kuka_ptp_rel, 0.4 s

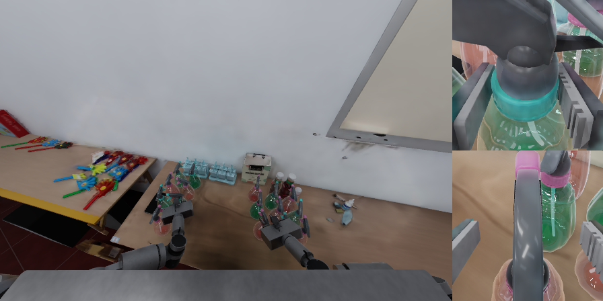R joints 113 -68 -4 96 -36 -64 -88, 383 -199 184, 77 25 -58, 31 -95 0, 52. L joints -92 -102 144 -44 85 68 -120, 519 277 138, 88 30 -37, 32 -95 1, 32. Torso joints 85. Base. Camera 77 0 895, 75 0 -66, 0 -100 0

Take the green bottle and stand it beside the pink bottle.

R: PTP_REL {A1 0.28, A2 0.14, A3 -0.13, A4 -0.74, A5 0.00, A6 1.11, A7 0.40}
R: GRIP(51.6)
L: PTP_REL {A1 -0.37, A2 -0.10, A3 -0.07, A4 1.41, A5 0.52, A6 -0.45, A7 -1.30}
L: GRIP(0.0)
